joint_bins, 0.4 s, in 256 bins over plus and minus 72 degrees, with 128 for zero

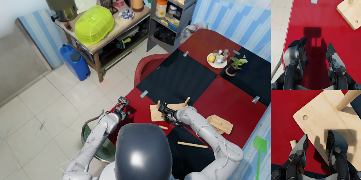R joints -20 -35 5 -83 -24 -27 31, 486 -197 67, 29 54 -79, 86 -51 -4, 35. L joints 67 -72 -63 -113 65 2 -66, 473 74 175, 62 -39 -68, -54 -84 -1, 36. Camera 21 13 1300, 48 0 -88, 2 -100 1

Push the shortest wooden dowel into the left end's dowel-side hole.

138 114 126 121 132 134 186 76 128 128 128 128 128 128 128 76
